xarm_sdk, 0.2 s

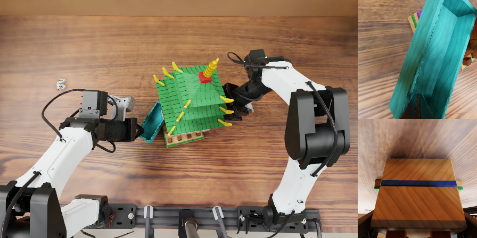R 322 -93 62, -17 66 -73, -97 -25 0, 63. L 249 144 74, 26 -57 -78, -14 -82 55, 0. Camera -7 14 837, 36 2 -93, 2 -100 -1
right.set_servo_cartesian([322.4, -93.3, 61.8, -179.8, 43.3, -75.2])
right.set_gripper_position(568)
left.set_servo_cartesian([248.6, 144.4, 74.0, 144.9, -16.9, 1.9])
left.set_gripper_position(0)

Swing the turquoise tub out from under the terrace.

right.set_servo_cartesian([317.6, -96.7, 52.4, -182.2, 42.2, -76.8])
right.set_gripper_position(205)
left.set_servo_cartesian([257.8, 153.0, 76.1, 145.3, -18.9, -4.1])
